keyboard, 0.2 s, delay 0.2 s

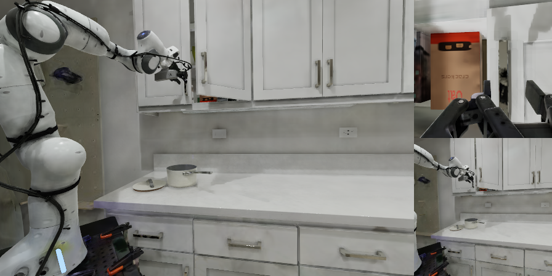R -146 -311 1045, 36 37 86, -92 -1 40, 43. Camera 342, 0 4 100, 100 2 0

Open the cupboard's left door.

> d2 w5
